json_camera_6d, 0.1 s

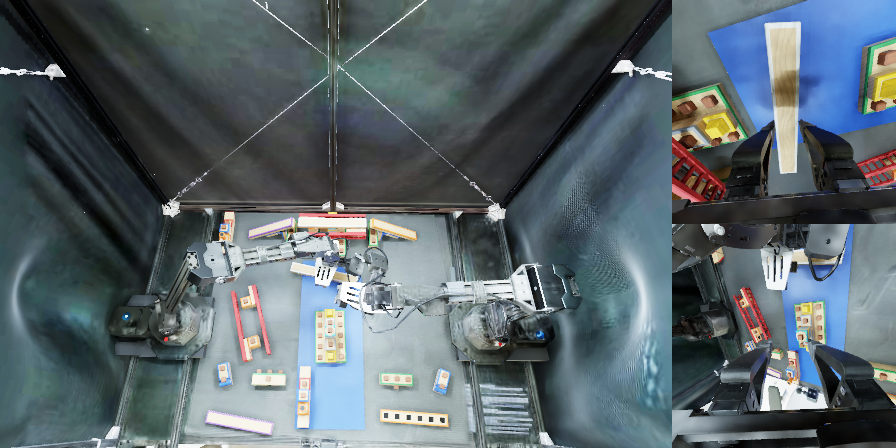R 25 208 1009, -48 21 85, 86 33 40, 45. L -37 161 1255, -2 46 89, -21 86 -46, 31. Camera 1233, 1 -45 -89
{"right": {"position": [0.025, 0.208, 1.009], "rotation": [0.197, -0.920, 0.339, 0.856, 0.330, 0.399], "gripper": 0.045}, "left": {"position": [-0.037, 0.161, 1.255], "rotation": [0.977, 0.197, -0.083, -0.213, 0.864, -0.455], "gripper": 0.031}}

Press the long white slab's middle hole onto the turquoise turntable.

{"right": {"position": [0.025, 0.207, 1.009], "rotation": [0.198, -0.920, 0.339, 0.855, 0.331, 0.398], "gripper": 0.045}, "left": {"position": [-0.065, 0.156, 1.227], "rotation": [0.943, 0.298, -0.151, -0.334, 0.837, -0.434], "gripper": 0.000}}
